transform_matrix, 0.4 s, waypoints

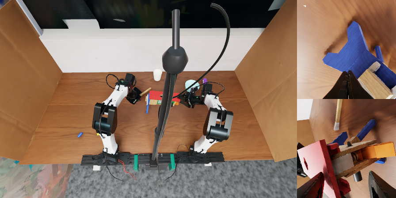R 353 -196 157, 37 78 -51, -25 -44 -86, 46. L 376 85 137, 20 -43 -88, 63 -64 45, 0. Camera -184 42 995, 55 -2 -84, -2 -100 1
right matrix: 0.892 -0.254 0.373 0.353 -0.451 -0.442 0.775 -0.196 -0.032 -0.860 -0.509 0.157; gripper: 0.046
left matrix: 0.753 0.628 0.196 0.376 0.642 -0.637 -0.427 0.085 -0.144 0.447 -0.883 0.137; gripper: 0.000

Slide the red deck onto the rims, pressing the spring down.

right matrix: 0.908 -0.182 0.377 0.358 -0.419 -0.370 0.829 -0.192 -0.011 -0.911 -0.412 0.181
